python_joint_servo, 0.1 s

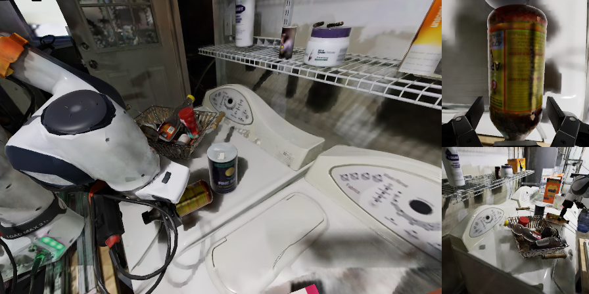R joints 7 -23 -54 -158 -1 144 -37, 315 -222 34, 20 22 -96, -8 -97 -24, 85. Camera 277 -535 440, 43 67 -61, 82 -57 -4
arm.servo_j([0.127, -0.395, -0.938, -2.762, -0.022, 2.520, -0.640])
arm.gripper.move(0.085)

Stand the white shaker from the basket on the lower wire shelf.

arm.servo_j([0.011, -0.487, -0.839, -2.726, -0.075, 2.389, -0.599])
